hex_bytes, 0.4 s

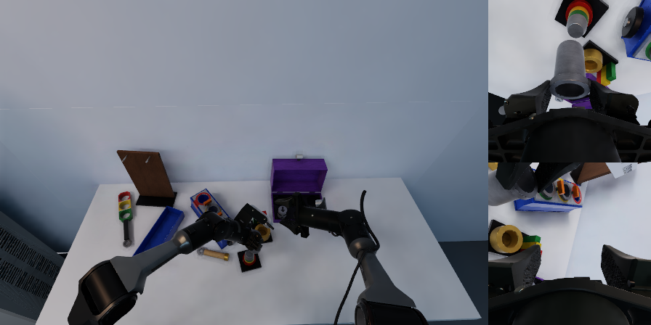R 121 692 410, -71 52 48, -24 -82 52, 65. L 31 759 361, 49 83 27, -67 17 72, 52. Camera 916, 0 74 67, 100 0 0

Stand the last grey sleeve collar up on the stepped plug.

7E98008077FF7EA80457C8E57ED8347A985592C9E5
